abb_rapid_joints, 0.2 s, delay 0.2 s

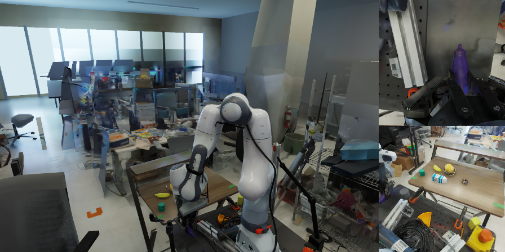R joints 30 7 18 -162 2 158 38, 196 239 61, -17 -9 -98, -15 99 -6, 24. Camera -659 631 920, 86 -40 -31, -42 -91 0
MoveAbsJ [29.9,7.4,18.1,-162.4,2.1,158.3,37.9], vmax, fine, tool0;
g_MoveTo 24.2;

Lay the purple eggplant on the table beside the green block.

MoveAbsJ [29.5,6.1,18.6,-163.1,3.0,158.5,37.0], vmax, fine, tool0;
g_MoveTo 0.0;
